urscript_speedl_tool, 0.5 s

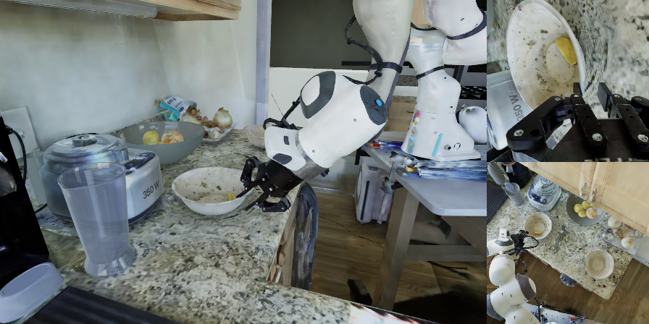R 7 335 599, -58 72 39, 59 70 -41, 29. Camera 384, 0 37 93, 100 0 0

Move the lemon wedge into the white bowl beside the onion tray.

speedl(in_tool([0.021, -0.102, 0.031, -0.88, 0.46, 0.62]), a=5)
rq_move(99)
